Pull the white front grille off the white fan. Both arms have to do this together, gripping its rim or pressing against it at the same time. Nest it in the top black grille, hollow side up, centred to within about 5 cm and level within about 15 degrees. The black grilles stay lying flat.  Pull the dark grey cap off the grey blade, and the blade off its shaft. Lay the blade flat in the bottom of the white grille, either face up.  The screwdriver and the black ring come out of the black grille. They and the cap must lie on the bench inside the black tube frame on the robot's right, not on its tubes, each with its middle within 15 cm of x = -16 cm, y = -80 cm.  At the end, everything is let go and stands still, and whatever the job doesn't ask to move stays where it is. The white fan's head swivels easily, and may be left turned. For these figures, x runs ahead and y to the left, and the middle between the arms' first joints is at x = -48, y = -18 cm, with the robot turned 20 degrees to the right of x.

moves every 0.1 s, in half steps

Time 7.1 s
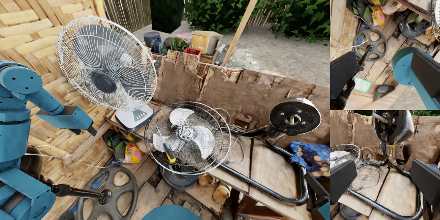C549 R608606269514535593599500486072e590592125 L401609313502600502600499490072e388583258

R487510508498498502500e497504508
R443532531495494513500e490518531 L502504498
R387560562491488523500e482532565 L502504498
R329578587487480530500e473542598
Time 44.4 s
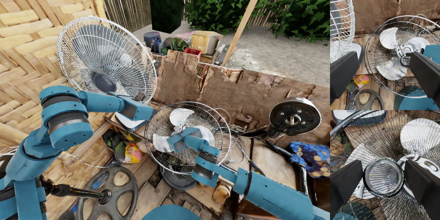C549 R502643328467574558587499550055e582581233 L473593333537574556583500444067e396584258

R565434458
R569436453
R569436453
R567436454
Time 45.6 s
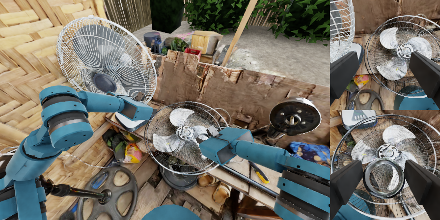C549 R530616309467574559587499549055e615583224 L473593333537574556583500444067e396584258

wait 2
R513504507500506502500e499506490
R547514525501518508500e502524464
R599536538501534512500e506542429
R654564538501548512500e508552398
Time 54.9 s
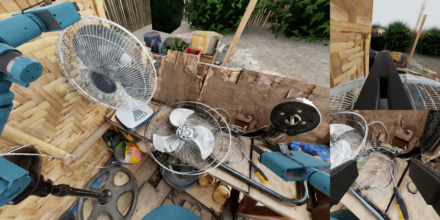C549 R595629303496564577600501505069e626595175 L415512387520493598598495480000e371571267

L496498502
L496498502
L496500502
L497500504
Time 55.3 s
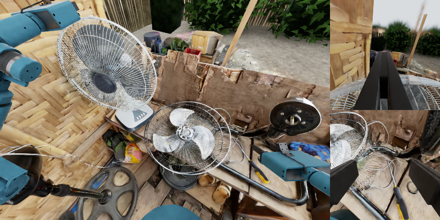C549 R595629303496564577600501505069e626595175 L415511387520493598598495480000e370570268

L497498504502500500500
L498498502
hold
hold
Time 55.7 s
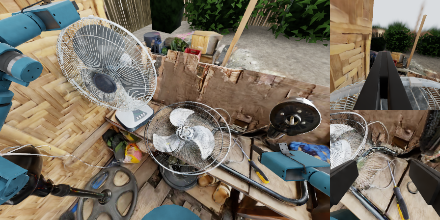C549 R595629303496564577600501505069e626595176 L415511388520492598598495479000e370570268

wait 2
R483498510500498502500e497500512
R442490539505492507500e489502542
R386474576512486515500e475504578
R333458605517480520500e459498612
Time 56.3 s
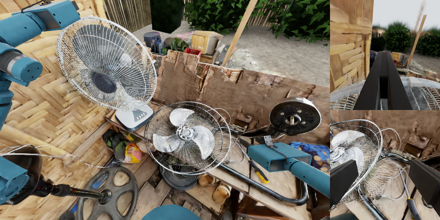C549 R579626313486559580599507513069e622595187 L415511388520492598598495479000e370570268

R293434620519474522500e446488641
R263410623521468522500e437468663
R246388615522464519500e430446674
R244374601524462515500e422422675
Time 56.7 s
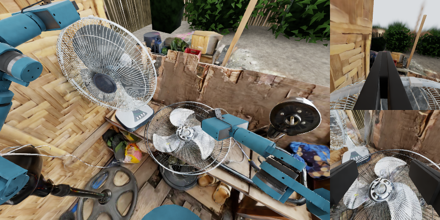C549 R528607338458542580591519538069e609586220 L415511388520492598598495479000e370570268

R256366582525462509500e417400665
R276366563524462501500e415384649
R304370548524464497500e415372629
R339378537521470493500e422372602
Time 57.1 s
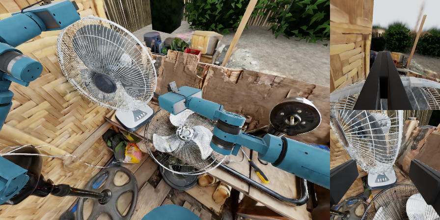C549 R483581351436529572577512563069e592563249 L415511388520492598598495479000e370570268

R375392531521476489500e429380577
R402408522519480490500e440398554
R433432516515486490500e456422536
R463458509507494495500e474454519
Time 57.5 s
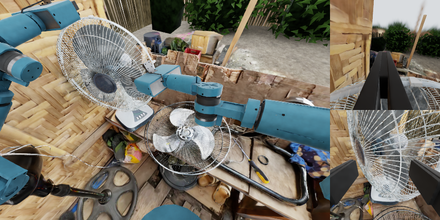C549 R465563355429525566568500573069e581544260 L415511388520492598598495479000e370570268

R488484503e491482507
hold
hold
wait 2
L500502502
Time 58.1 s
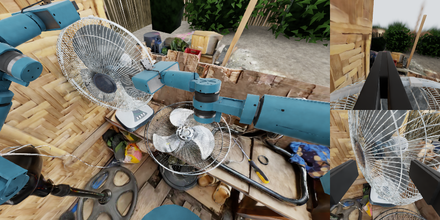C549 R464562355429525566568499573069e580542261 L415511388520492598598495479000e370570268

L500504502
L500504502
L500504502
L500504502
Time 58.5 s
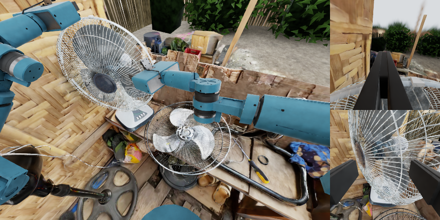C549 R464562355429525566568499573069e580542261 L414512388520491598598496479000e370570267

L500504502
L502504502
L502504502
L500504502
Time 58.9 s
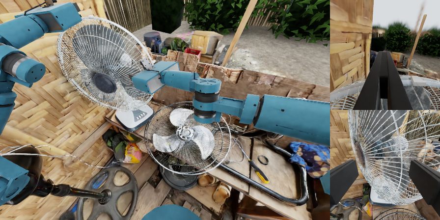C549 R464562355429525566568499573069e580542261 L415512389520492598598496479000e370570267

L500504502
L502506502
L502506502
L500504502
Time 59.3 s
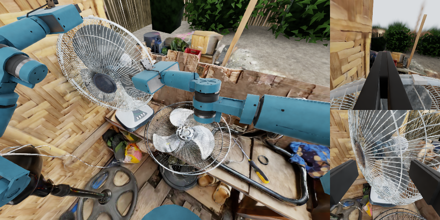C549 R464562355429525566568499573069e580542261 L415513389520492598598496479000e371571267

L500504502
L500504502
L500504502
L500504502
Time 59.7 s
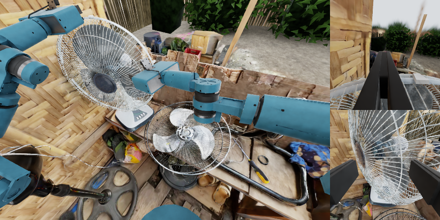C549 R464562355429525566568499573069e580542261 L415514390520491598598496479000e371571267

L502506504
L502504502
L500504502
L500504502
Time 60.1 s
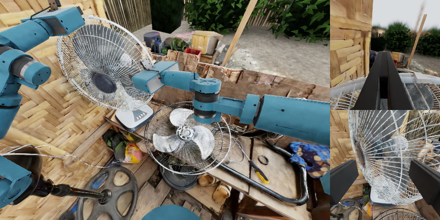C549 R464562355429525566568499573069e580542261 L415515390520491598598496479000e371571267

L502504502
L502504502
L500504502
L500506502
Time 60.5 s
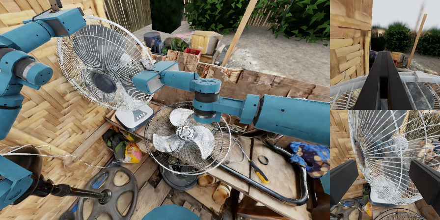C549 R464562355429525566568499573069e580542261 L415516391520491598598496479000e372572266

L500504502
L502504502
L500504502
L500504500
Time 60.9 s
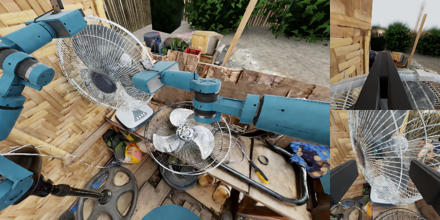C549 R464562355429525566568499573069e580542261 L416517391520492598598496479000e372572266

L500504500
L502504500
L500506498
L500506498
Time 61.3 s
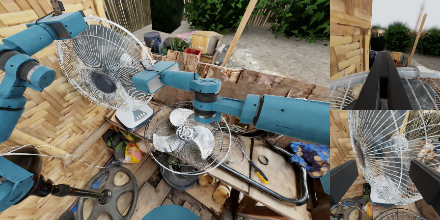C549 R464562355429525566568499573069e580542261 L416518391520492598598496480000e372573266

L500506500
L500504500
L500504500
L502506500
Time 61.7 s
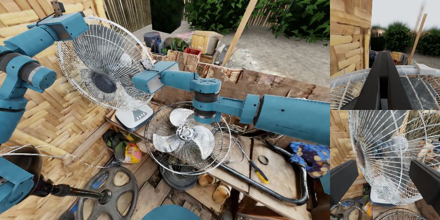C549 R464562355429525566568499573069e580542261 L416518391520491598598496480000e373574265

L502506500
L500506500
L500506500
L500504500
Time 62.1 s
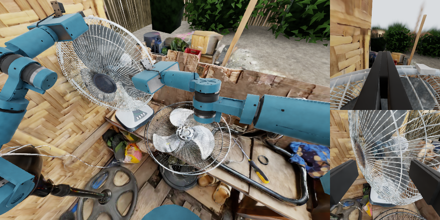C549 R464562355429525566568499573069e580542261 L416518391520490597598496479000e373574265

L500504500
L500506500
L500500500
L500500500
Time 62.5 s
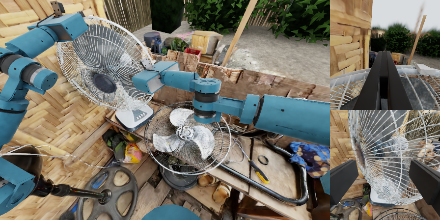C549 R464562355429525566568499573069e580542261 L416518390520490597598495479000e373574264

hold
hold
R498500500500500500495 L500504500
R498500498500500500495 L500508500
R500500498500500500493 L506508499
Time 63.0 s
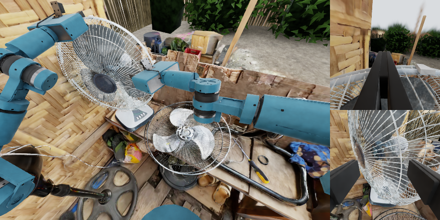C549 R464562355429525566568499573063e580542261 L416518390520489597598495479000e373575264

R500500500500500500493 L514504496
R500500500500500500493 L516504496
R500502500500500500493 L518504498
R500502500500500500493 L518504500
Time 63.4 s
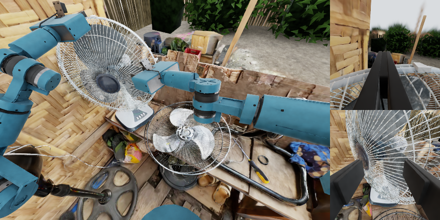C549 R464562355429525566568499573051e580542261 L418518390520489597598496480000e376575264

R500500500500500500493 L518502500
R500500500500500500493 L518504500
R500500500500500500493 L518504500
R500500500500500500493 L513502492
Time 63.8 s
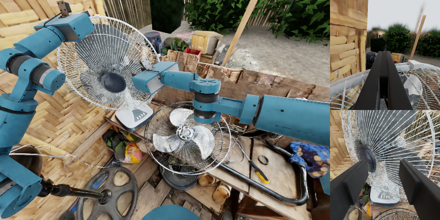C549 R464562355429525566568499573040e579542261 L422518389520489597598496480000e379576265

R500500500500500500493e497512494 L508502487
R500500500500500500493e495512495 L504502485
R500502498498500502493 L504502485
R505502509500502500493 L503498492
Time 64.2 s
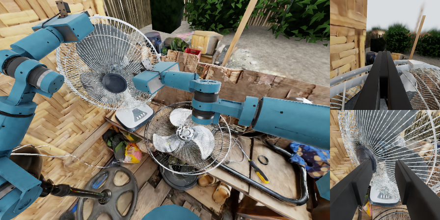C549 R464562356430525566568499573029e579544260 L422518387520490597598496480000e379577264

R508502517500504498493 L502494500
R508502517500506498493 L502486500500502500514
R506504515500504500493 L502476498498504502506
R503504512498504500493 L502476498
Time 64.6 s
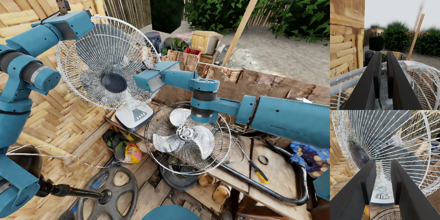C549 R466563359432526569571499571018e577544260 L423516387522492597597495478004e376574266

R508504513498504498493 L503482496497512508500
R508502517500504498493e487508495 L507492493492522515506
R511502521500506500495e485514492 L505494489490526519512
R508504515498506502495 L507498487490528519510
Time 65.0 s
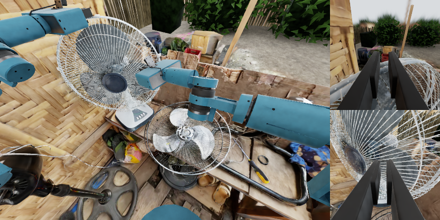C549 R467563363434526571573499568004e575544259 L426516385538502592592503462012e358561269

R510502517500506498495 L503500490490528519510
R510502519500506498500 L503500490490530521507
R508502517500506500500 L501498490490528521509
R510502517 L501500490490528521507
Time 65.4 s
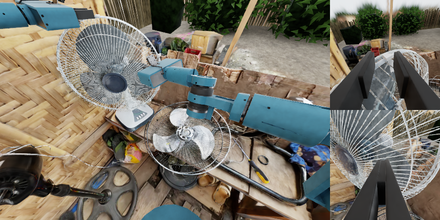C549 R470564366438527573576498565000e573544259 L429517382557516580580512441026e338537271

R510502517500504500500 L501498490490528519510
R510502517500506498500 L499496492490526517508
R505502507 L498494496495516511500
R505500509500504500500 L500492496495514511507
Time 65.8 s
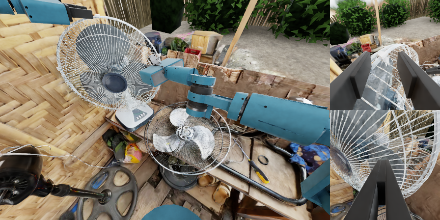C549 R472565369440527575578498563000e572544259 L429518380568528568566517427037e330513271

R508500513e487508495 L505500491494520515507e518486514
R505500509500504500500 L503492494493518511500e526520519
R507502507 L509498493493516507507
R505502507498502500500 L507498493495516509507
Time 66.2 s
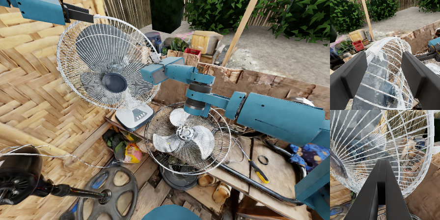C549 R473565371442528577580498560000e570545258 L429518378573538557554519418047e335512275

R507500509500504500500 L505496495495516509500
R505502507 L505496495495514507500e535514522
R503502506 L505496495495512507508e535520522
R505500507498502498500 L508498497497510504508
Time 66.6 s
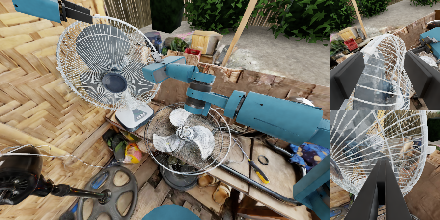C549 R474565373444528578581498559000e569545258 L430518377576545548545518412054e341513279

R505500505 L506496497497510504500
R503498506502502500500e494506497 L503500496497510506500
R502500504e493510495 L504496498498508504500e528506515
R502502502 L502498498497506504500e530512515
